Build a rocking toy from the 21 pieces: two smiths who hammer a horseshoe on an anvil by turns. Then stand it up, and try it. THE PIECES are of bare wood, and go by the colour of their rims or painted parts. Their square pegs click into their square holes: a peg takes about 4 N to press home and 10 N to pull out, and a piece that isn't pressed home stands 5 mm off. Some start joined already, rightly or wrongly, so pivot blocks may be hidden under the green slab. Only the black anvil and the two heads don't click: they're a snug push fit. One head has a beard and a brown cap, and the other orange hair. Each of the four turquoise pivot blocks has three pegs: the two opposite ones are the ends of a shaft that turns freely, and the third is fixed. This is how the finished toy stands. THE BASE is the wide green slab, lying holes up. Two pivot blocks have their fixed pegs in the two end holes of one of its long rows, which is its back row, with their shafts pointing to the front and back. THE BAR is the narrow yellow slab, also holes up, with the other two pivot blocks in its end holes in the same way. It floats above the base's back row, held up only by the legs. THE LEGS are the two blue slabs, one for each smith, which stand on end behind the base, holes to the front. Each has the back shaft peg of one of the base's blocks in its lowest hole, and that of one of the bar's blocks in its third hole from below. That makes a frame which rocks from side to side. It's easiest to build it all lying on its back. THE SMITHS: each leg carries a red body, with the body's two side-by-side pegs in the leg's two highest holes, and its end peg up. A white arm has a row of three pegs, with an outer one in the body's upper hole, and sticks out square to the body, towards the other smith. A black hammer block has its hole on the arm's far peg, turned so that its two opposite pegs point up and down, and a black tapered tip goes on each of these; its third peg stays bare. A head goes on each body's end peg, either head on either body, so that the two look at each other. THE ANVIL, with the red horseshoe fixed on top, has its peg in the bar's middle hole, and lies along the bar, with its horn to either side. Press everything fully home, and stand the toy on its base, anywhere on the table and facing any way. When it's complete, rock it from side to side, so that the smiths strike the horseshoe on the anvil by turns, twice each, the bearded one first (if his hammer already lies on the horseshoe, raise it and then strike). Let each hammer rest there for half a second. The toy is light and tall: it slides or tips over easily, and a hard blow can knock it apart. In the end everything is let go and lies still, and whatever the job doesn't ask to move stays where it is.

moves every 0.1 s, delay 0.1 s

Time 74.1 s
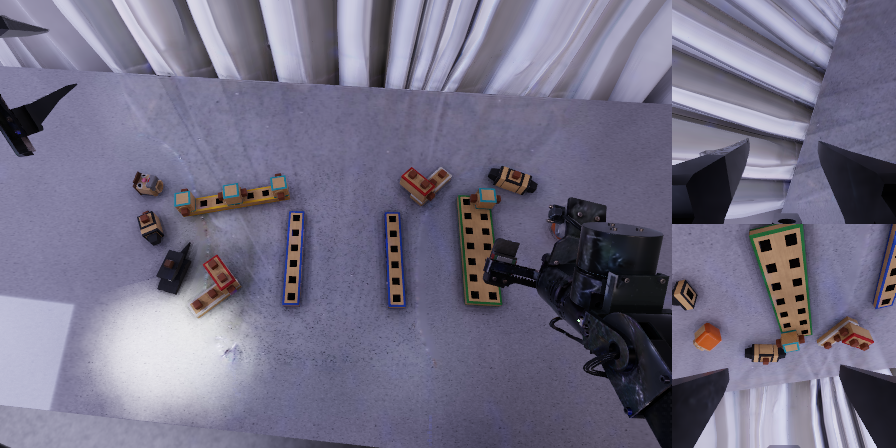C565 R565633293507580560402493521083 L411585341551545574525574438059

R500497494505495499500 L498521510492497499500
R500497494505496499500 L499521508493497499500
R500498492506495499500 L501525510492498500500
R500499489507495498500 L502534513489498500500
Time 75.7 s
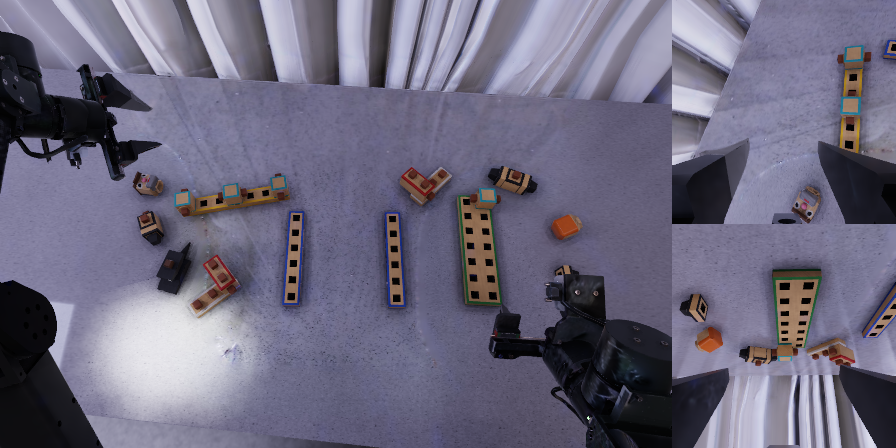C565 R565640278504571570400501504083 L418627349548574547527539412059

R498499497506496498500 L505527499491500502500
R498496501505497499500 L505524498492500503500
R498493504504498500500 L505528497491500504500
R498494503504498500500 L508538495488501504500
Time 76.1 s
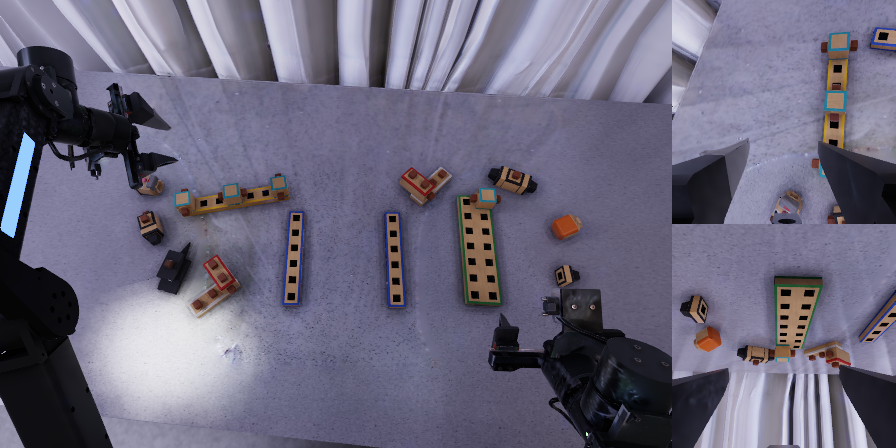C565 R565642276503569572400503502083 L421639348545582536525527407059

R498494503503499500500 L505527496492501503500
R498494503503499500500 L506524494492501503500
R498496502 L506528493491501504500
R499496502 L507536490488502505500
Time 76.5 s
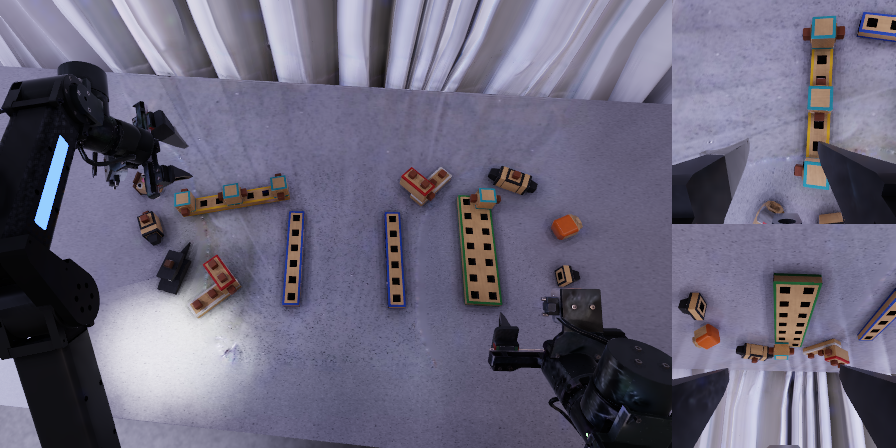C565 R565641277503568573400503501083 L425650346543587525522517404059

R499498501 L506527492491501504500
L505519493493501503500
L502516495494501503500
L502519493494501503500
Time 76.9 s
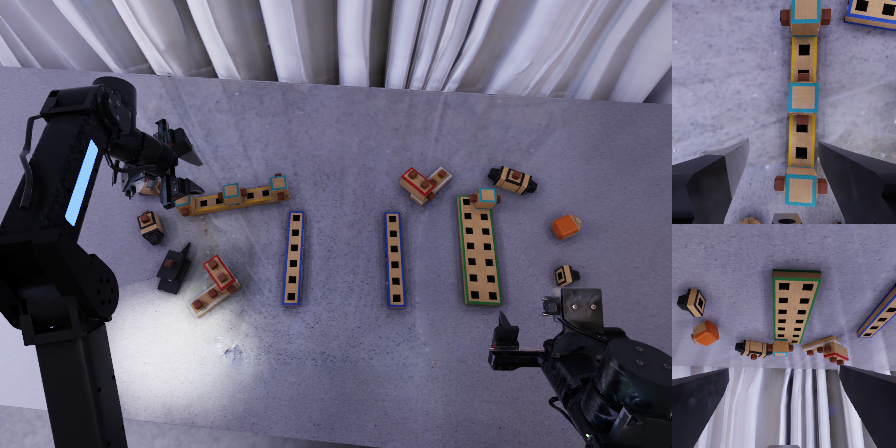C565 R565640277502567574400503501083 L428658343541590516519508402059

L503517492494501503500
L501512495496501503500
L500510496496501503500
L500510496497500502500
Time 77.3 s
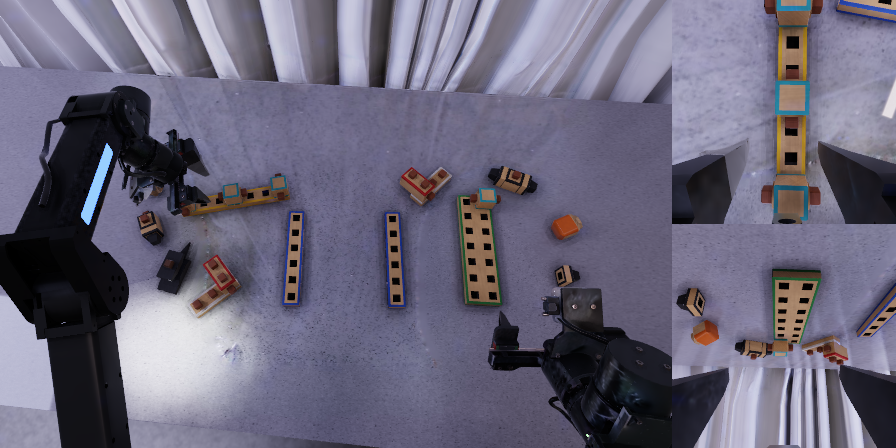C565 R565640277502567574400503501083 L429663341539592510517503402059

L501509496497500502500
L501508497497500502500
L500507498497501503500
L499507496497500502500
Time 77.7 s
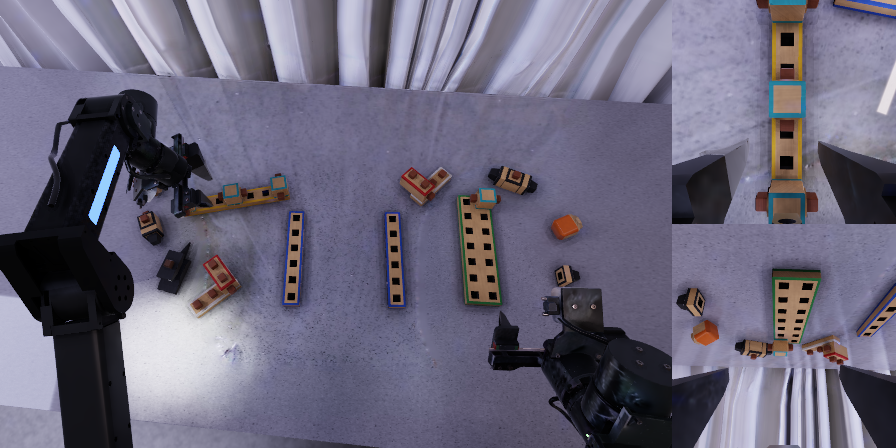C565 R565640277502567574400503501083 L430666341538592507516501401059

L499505496
L498502499
L498499501
L498499501
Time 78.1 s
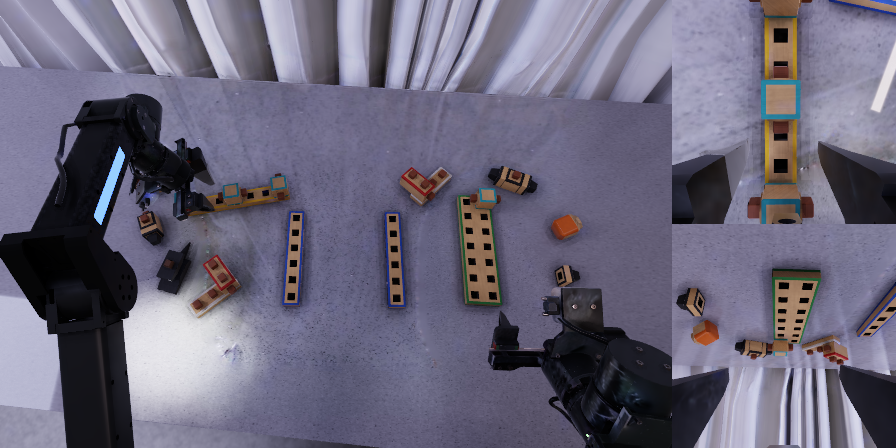C565 R565640277502567574400503501083 L430667340538593505516499401059

L498500500
hold
hold
hold
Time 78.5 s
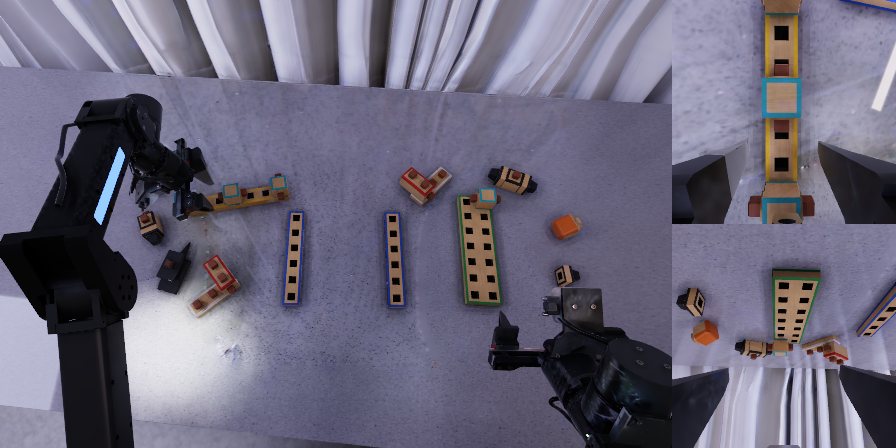C565 R565640277502567574400503501083 L430667339537593505516499401059

hold
L501504501
L503511502
L503509501
L503510501
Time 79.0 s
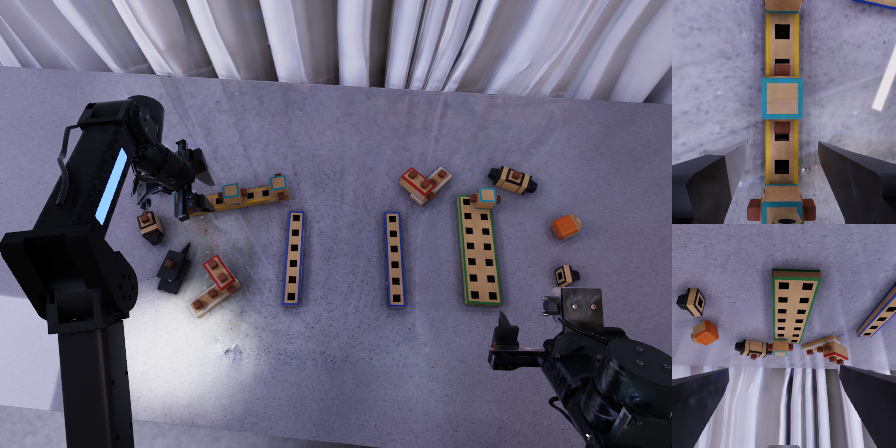C565 R565640277502567574400503501083 L430669340536593506516500401059

L503512501
L503512501
L503512500
L502510499
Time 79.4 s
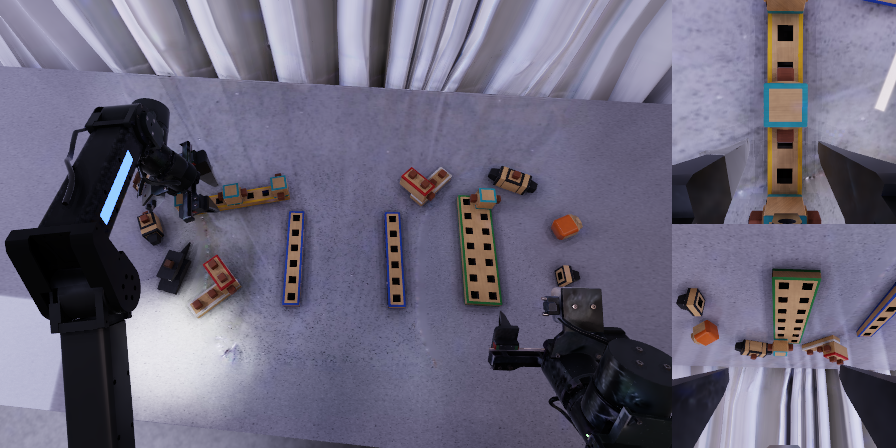C565 R565640277502567574400503501083 L431672341536593506516500401059

L502510499
L503512499
L503511499
L502509499
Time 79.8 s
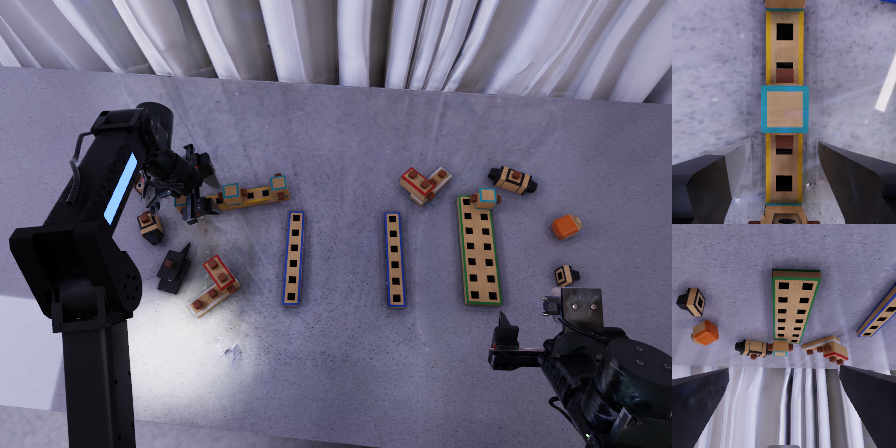C565 R565640277502567574400503501083 L432674340536593506516500401059

L501507499500500500460
L501507499499500500460
L501504500500500500472
L501502500500500500488
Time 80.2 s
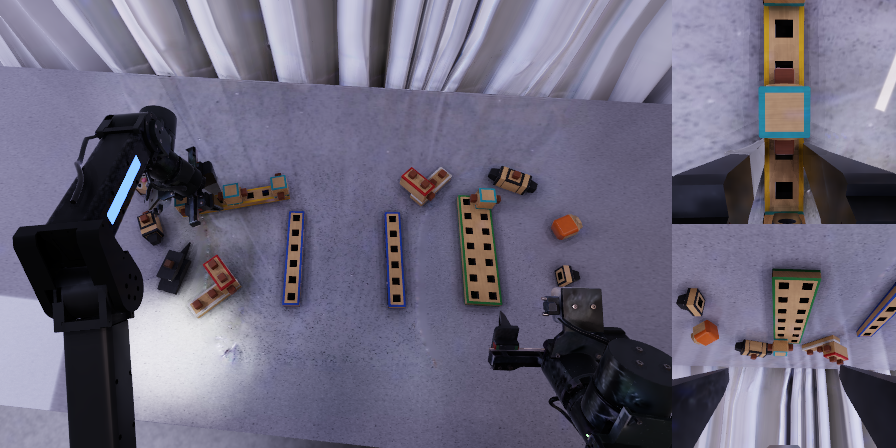C565 R565640277502567574400503501083 L432675341536593506516500401031

L501502499499500499488
L501502499499500499487
L501502499
L501502498
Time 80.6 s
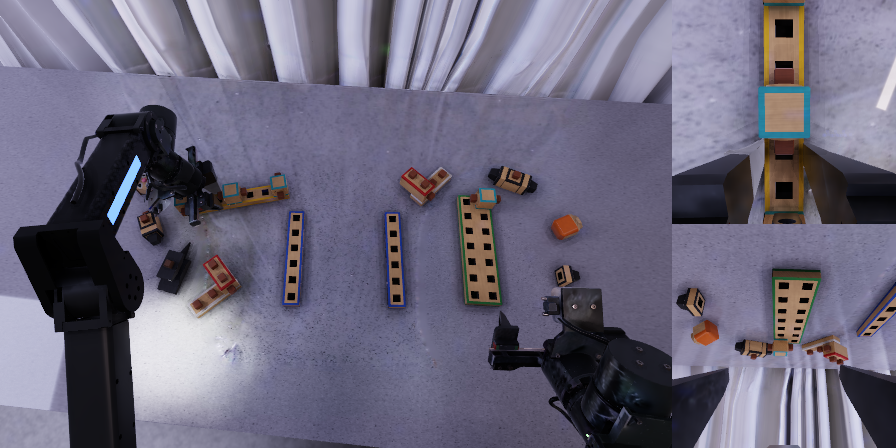C565 R565640277502567574400503501083 L432675341536593506516500401031

L501502498
hold
hold
R489498507496504505477 L500495500
R479496514491509509477 L500488500
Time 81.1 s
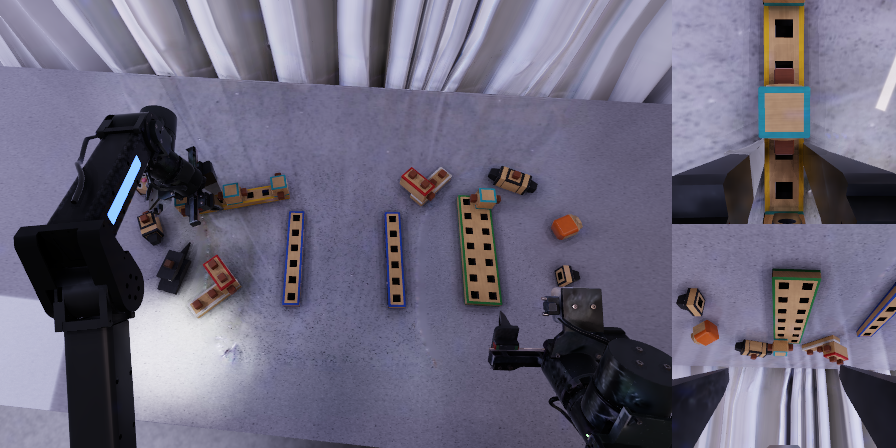C565 R563640278501568573400501501074 L432675340536593506516500401031

R476496516488513511486 L500480501
R477499513486515511500 L499475502
R477500512486515512500 L512479495503499501490
R477500512486515511500 L525484487503497501490
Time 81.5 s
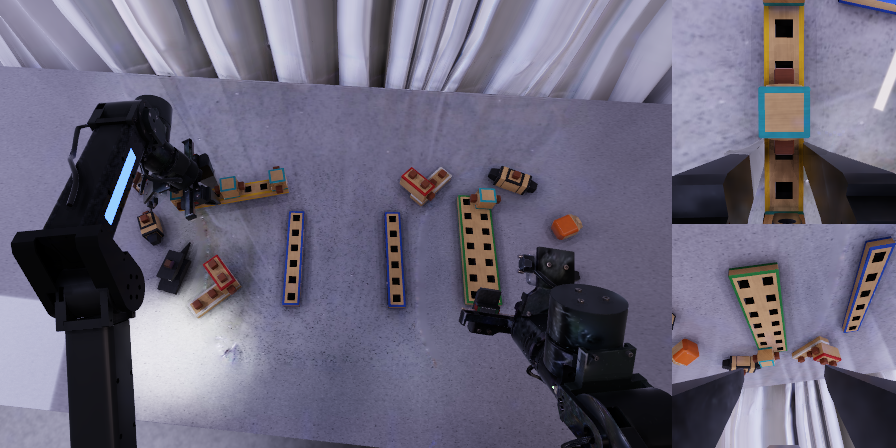C565 R552638285499579562402487515060 L433669338536593504517498402031

R487501506490511507500 L521486496505497501490
R487502505490510507500 L525483502508498500490
R482500509488511508500 L526484496507497500490
R486501507491509506500 L518485498505497500490
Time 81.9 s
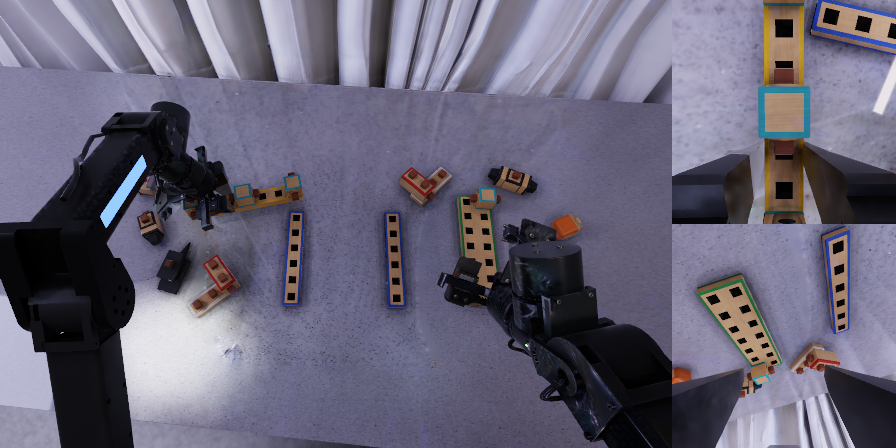C565 R545637290497585552407479530060 L442667333535594507520500402031

R485502505490509507500 L521483500507497501490
R481501508488510508500 L527483494507496501490
R485501506491508506500 L520485497505497500490
R485502504490509506500 L523484500506497500490
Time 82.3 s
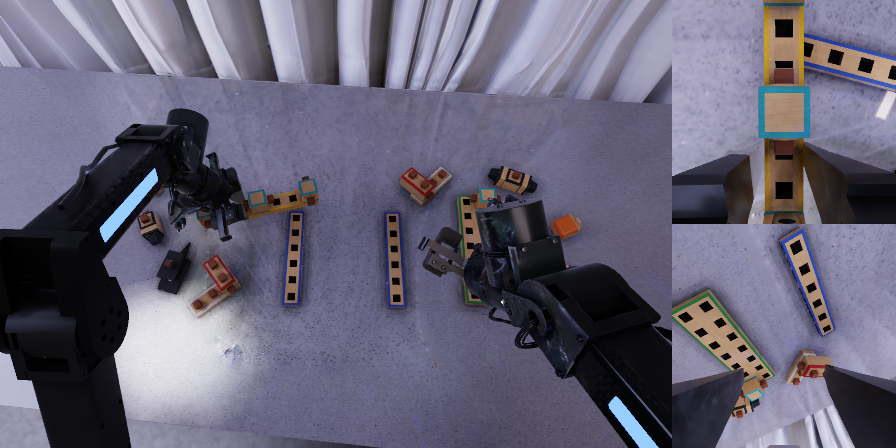C565 R538636294493589544413473542060 L452663329533594512522505403031

R480501507487510508500 L526484495506496500490
R485502505490507507500 L520485497506496501490
R485502504489508507500 L524483498507497500490
R481501508487510508500 L526483495506496500490
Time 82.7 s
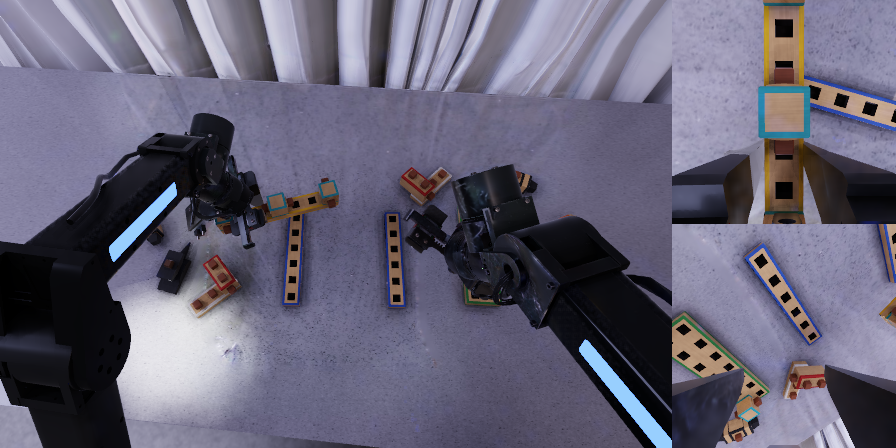C565 R531634298488593535421470553060 L460660325532593517526508404031

R485502505490508506500 L519484498505497500490
R485503503489508506500 L522484498506497500490
R480501507487510507500 L527483494507496500490
R485503505489508505500 L521485497506497500490
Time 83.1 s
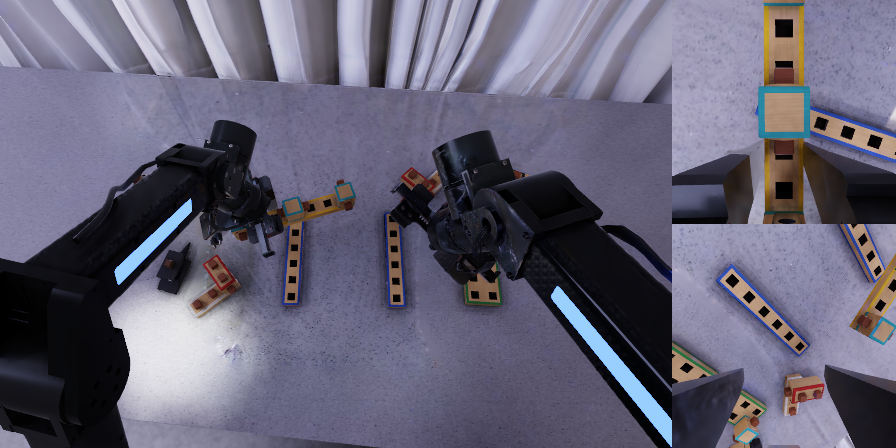C565 R523633304481594527431467565060 L468657320529593521529512405031

R485504503488508506500 L524483498506497499490
R481501507487510508500 L526483495506495500490
R486503504489507505500 L520484497506496500490
R487504502489507505500 L522483497506497499490
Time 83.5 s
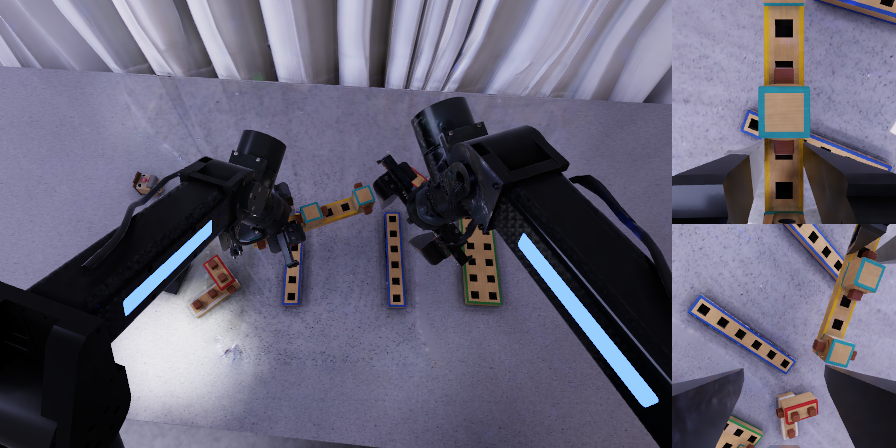C565 R516632308473594519441468575060 L478653316529592525531516406031

R486503504489508505500 L519485497506497499490
R485503505489508505500 L521484497506497500490
R492505499491505502500 L515486501505498499490
R495506498492504502500 L512488501504498499490
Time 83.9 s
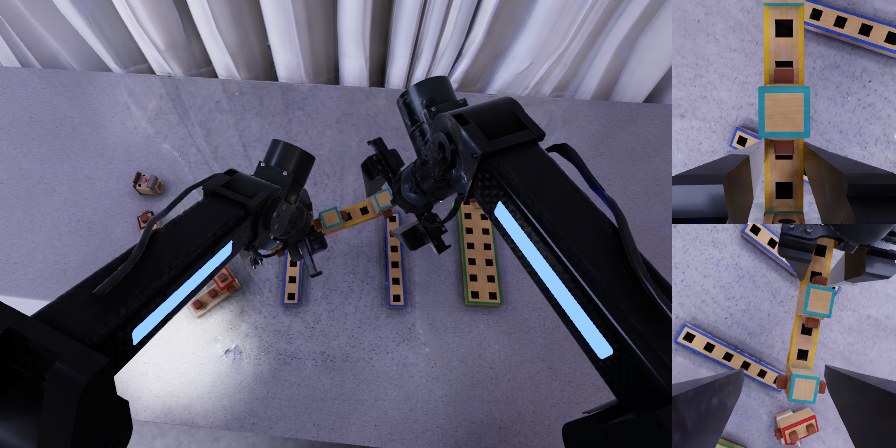C565 R510631311467594514450471582060 L485651313528592528533518407031

R494505500493504502500 L509488502505497499490
R494505501493504502500 L511487501505498499490
R496506499493503501500 L511487502505499499490
R496506498493502501500 L510488502504499499490
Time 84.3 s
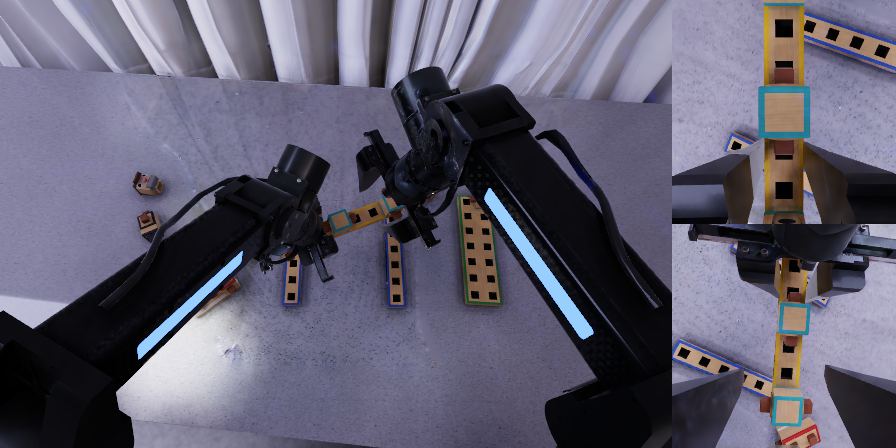C565 R507630313464592511456472585060 L488650311527592530535519408031

R497506498494502500500 L508488503504498499490
R497507498494502500500 L508488503504499499490
R497507498494503500500 L508487503505499499490
R498507497494502500500 L506488503504499499490
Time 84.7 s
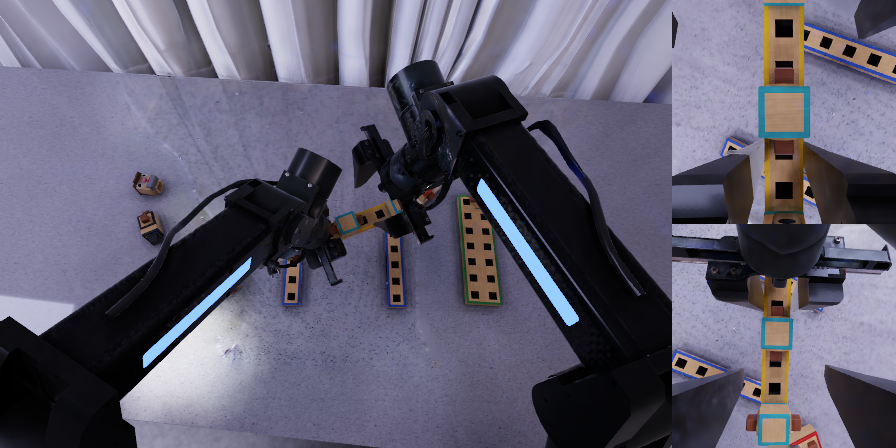C565 R505630314461592509459474587060 L490649310526591531536521409031

R500507496495501499500 L504489504504499499490
R502507495496500499500 L502491505504499499490
R503507496497500498500 L502491505503500499490
R503507496497500498500 L502491505503500499490
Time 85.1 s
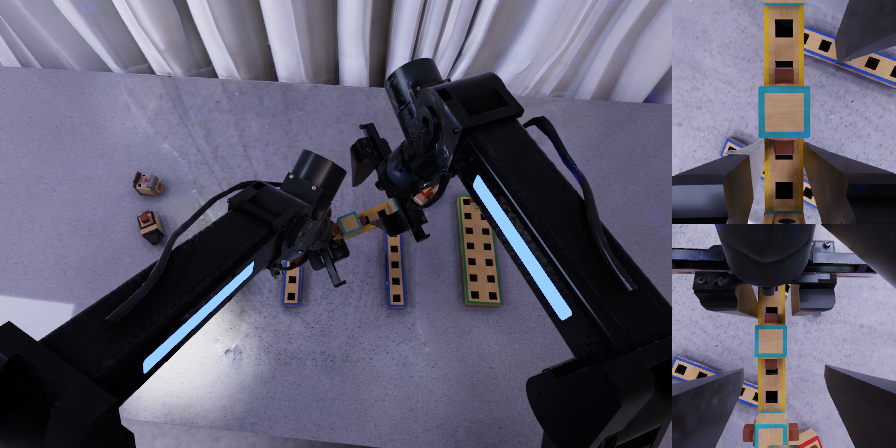C565 R505630314461591508460475588060 L491649310526591532536521409031

R503507496497500498500 L502491505503500499490
R502507497497500498500 L502493504503500499490
R502505498 L501495503
R502502499 L501497502
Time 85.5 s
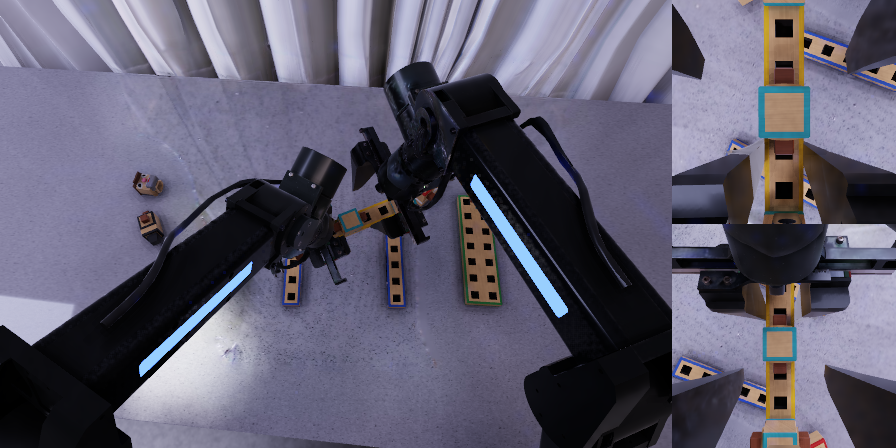C565 R505631313462592505459478589060 L491647311527590534537523410031

hold
hold
hold
R497506501501500501500
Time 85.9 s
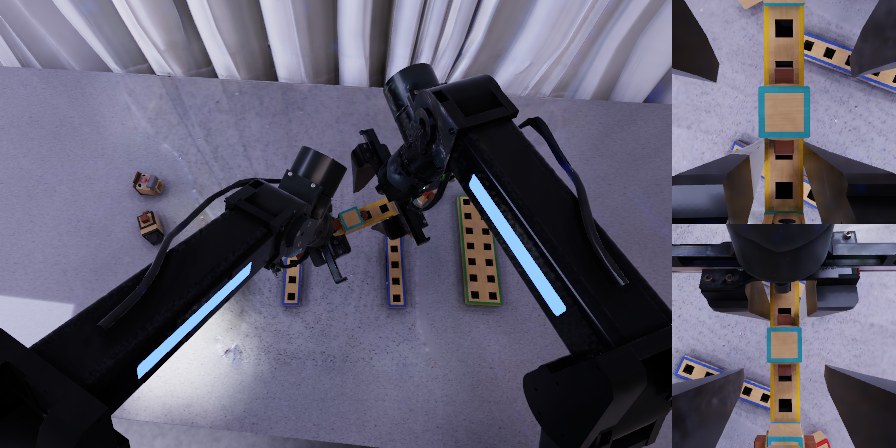C565 R505631313462592505459478589060 L491647311527590534537523410031

R494512501
R492514502
R491511502
R493510502
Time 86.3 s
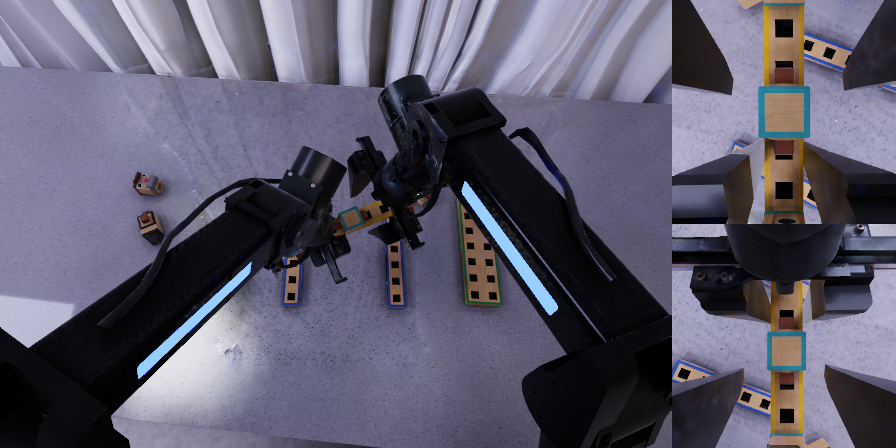C565 R503636313462592506459477588060 L491647311527590534537523410031

R494510502
R495509502
R496507502
R497507501
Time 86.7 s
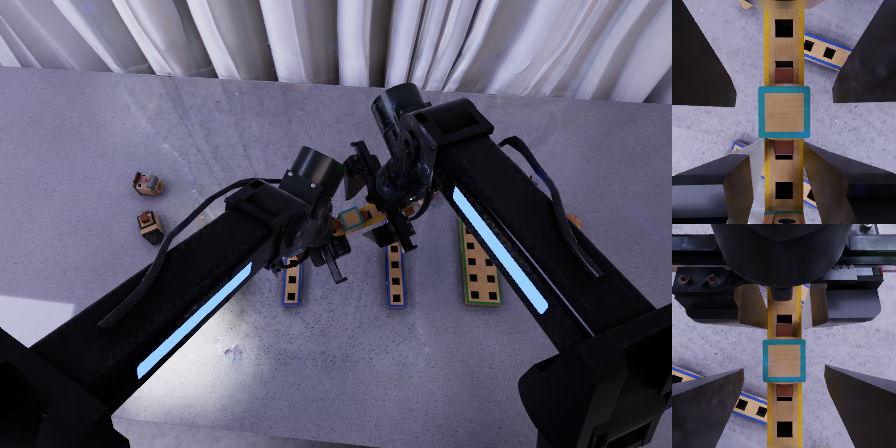C565 R502639313461592506459477588060 L491647311527590534537523410031

R497508501
R497506501
R497504501
R498504501
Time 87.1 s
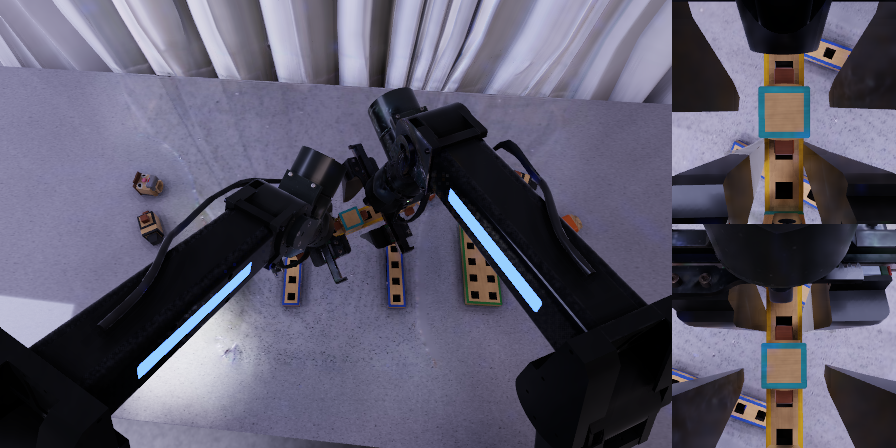C565 R501640313461592506459477588060 L491647311527590534537523410031

R498504501500500500460
R498504500500500500460
R499503500500500500471
R499502500500500500488
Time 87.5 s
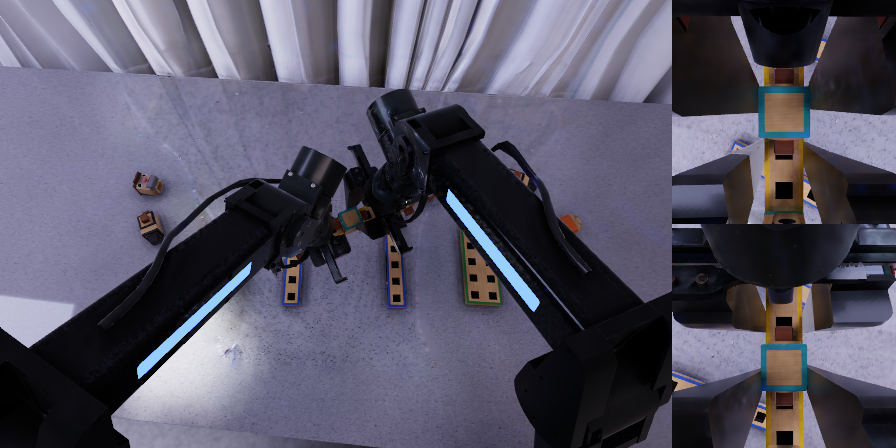C565 R501641313461592506459477588031 L491647311527590535537524410031

R499502500500500500488
R499502500500500500488
R499502500
hold
hold
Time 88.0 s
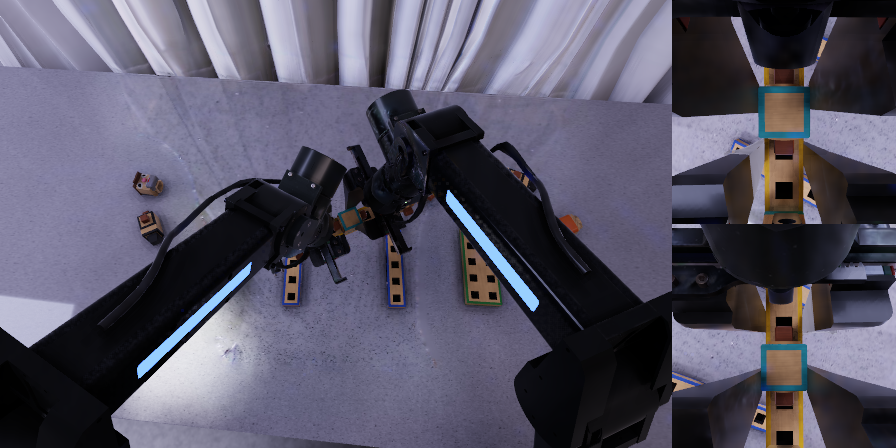C565 R501641313461592506459477588031 L491647311526590535537524410031

hold
hold
L500500501500500500523
L499500501500500500523
